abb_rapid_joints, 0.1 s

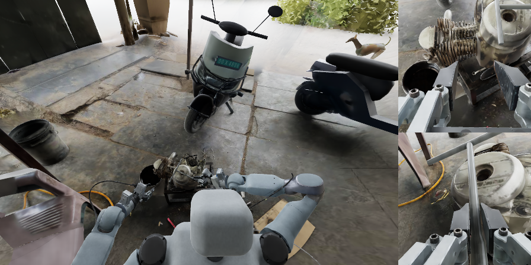R joints -148 -40 93 120 88 -3 3, 431 79 475, 34 83 -45, 90 -43 -10, 13. L joints 151 -42 -114 -139 -70 27 21, 349 326 538, 76 -34 -55, -44 -89 -7, 39. Camera -104 64 1456, 70 -2 -71, -2 -100 1
T_ROB_R: MoveAbsJ [-148.2,-40.0,93.2,119.8,88.2,-3.3,3.1], vmax, fine, tool0;
T_ROB_R: g_MoveTo 13.5;
T_ROB_L: MoveAbsJ [151.3,-41.6,-114.4,-138.7,-69.7,27.1,21.4], vmax, fine, tool0;
T_ROB_L: g_MoveTo 39.0;

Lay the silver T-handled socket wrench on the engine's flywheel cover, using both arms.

T_ROB_R: MoveAbsJ [-148.3,-39.3,92.9,118.6,87.4,-2.6,0.5], vmax, fine, tool0;
T_ROB_R: g_MoveTo 0.0;
T_ROB_L: g_MoveTo 40.1;
